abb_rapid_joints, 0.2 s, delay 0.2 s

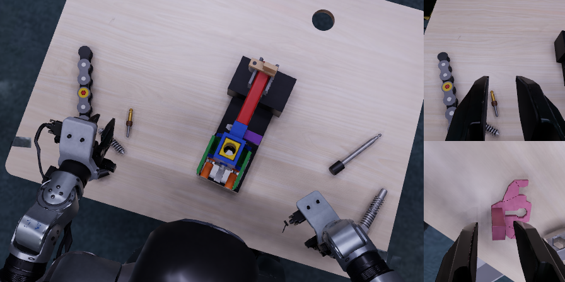R joints -37 -48 55 -1 38 65 12, 167 -201 32, -1 0 -100, 74 -67 0, 29. L joints 24 33 25 -47 -48 40 6, 226 242 207, 87 0 -49, 1 -100 3, 22. Camera 112 11 1082, 16 5 -99, 32 -95 0
T_ROB_R: MoveAbsJ [-37.3,-48.2,55.3,-1.0,38.2,65.0,11.7], vmax, fine, tool0;
T_ROB_R: g_MoveTo 28.8;
T_ROB_L: MoveAbsJ [24.3,33.2,24.8,-46.6,-48.2,40.1,6.5], vmax, fine, tool0;
T_ROB_L: g_MoveTo 21.9;

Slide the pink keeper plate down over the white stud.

T_ROB_R: MoveAbsJ [-37.5,-47.7,55.5,-0.6,37.9,65.6,11.4], vmax, fine, tool0;
T_ROB_R: g_MoveTo 0.0;
T_ROB_L: g_MoveTo 22.0;
